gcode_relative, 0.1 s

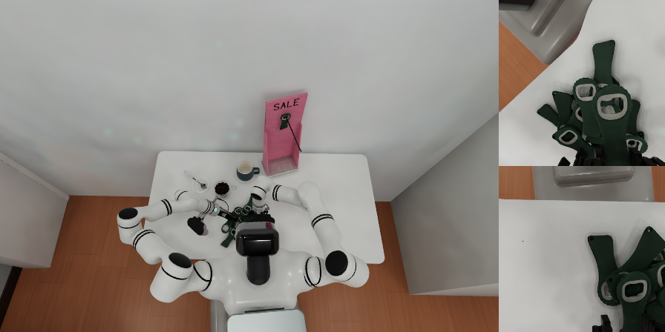R 307 -20 60, -2 1 -100, 3 100 1, 41. L 297 102 121, 5 -47 -88, 66 68 -32, 34. Camera -107 21 1411, 46 0 -89, -3 -100 -1

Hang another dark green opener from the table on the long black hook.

T1 G91 G1 X0.0 Y0.0 Z0.0 A0.0 B0.0 C0.0 S40.9
T2 G91 G1 X-1.9 Y4.6 Z7.7 A-1.4 B5.9 C7.6 S0.0
